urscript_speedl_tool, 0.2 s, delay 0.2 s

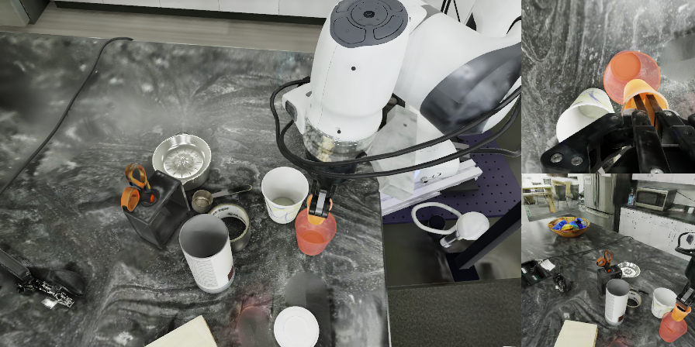R 96 561 312, 0 100 -1, -26 -1 -96, 7. Camera 722, 0 83 55, 100 0 0

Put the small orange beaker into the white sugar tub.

speedl(in_tool([-0.139, 0.060, -0.090, 0.00, 0.00, -0.62]), a=5)
rq_move(203)
